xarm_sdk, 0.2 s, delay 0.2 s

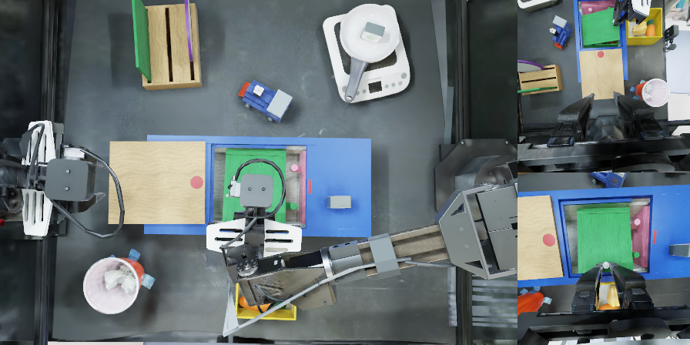R -49 1 110, 39 0 -92, -3 -100 -1, 13. L 7 240 225, 0 -48 -88, -100 2 -1, 35. Camera -17 -1 848, 6 -1 -100, 0 -100 1
right.set_servo_cartesian([-48.6, 1.1, 109.6, -179.4, -23.0, -2.1])
right.set_gripper_position(184)
left.set_servo_cartesian([6.9, 239.7, 224.7, -179.5, -28.8, -91.5])
left.set_gripper_position(494)

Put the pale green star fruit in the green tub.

right.set_servo_cartesian([-52.7, 0.3, 87.4, -180.2, -29.8, -1.4])
right.set_gripper_position(0)
left.set_servo_cartesian([7.2, 236.4, 217.3, -179.5, -27.3, -91.5])
left.set_gripper_position(482)
